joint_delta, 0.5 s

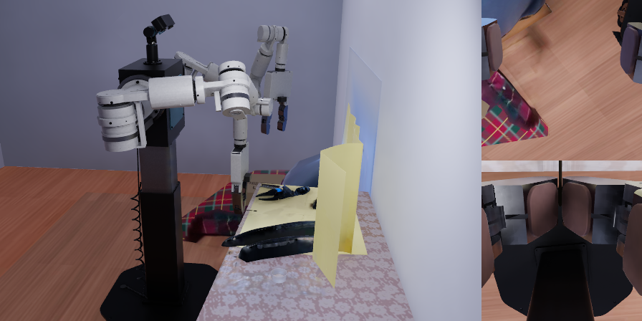R joints 3 101 145 74 -74 57 85, 333 -32 4, -1 0 -100, -14 -99 0, 14. L joints -149 -74 113 -106 -69 148 -23, 443 432 218, -8 -4 -100, -64 -77 8, 102. Camera 523 -1774 866, -10 93 -34, 99 11 0

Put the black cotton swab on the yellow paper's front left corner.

R516495521491515527481499
